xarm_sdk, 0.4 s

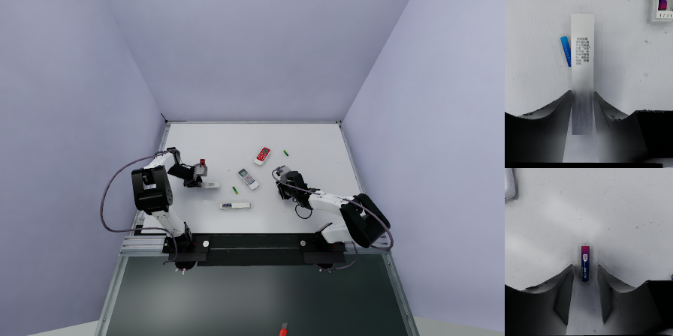R 262 -144 20, 61 36 -70, 50 -86 0, 28. L 285 271 58, 2 -68 -73, -100 -3 0, 26. Camera -171 21 957, 52 -1 -85, -1 -100 1
right.set_servo_cartesian([262.3, -144.3, 19.9, 179.8, -45.2, 30.4])
right.set_gripper_position(249)
left.set_servo_cartesian([285.3, 270.8, 57.9, 179.7, -43.0, -88.3])
left.set_gripper_position(235)

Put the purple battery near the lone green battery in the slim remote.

right.set_servo_cartesian([262.1, -143.8, 19.3, 179.8, -45.1, 30.5])
right.set_gripper_position(217)
left.set_servo_cartesian([285.3, 271.0, 57.9, 179.8, -43.0, -88.4])
left.set_gripper_position(0)
